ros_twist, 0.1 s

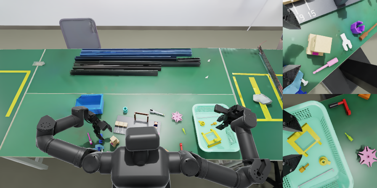R 318 -546 251, 6 16 -98, 94 -35 0, 51. L 274 267 95, -28 -36 -89, -81 59 1, 77. Camera -161 -12 1384, 54 1 -84, 1 -100 -1

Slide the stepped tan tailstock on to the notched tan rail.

right_twist: {linear: {x: 0.000, y: 0.000, z: 0.000}, angular: {x: 0.00, y: 0.00, z: 0.00}}
right_gripper: {position: 0.050}
left_twist: {linear: {x: -0.022, y: -0.083, z: -0.068}, angular: {x: -0.11, y: 0.04, z: -0.37}}
left_gripper: {position: 0.078}
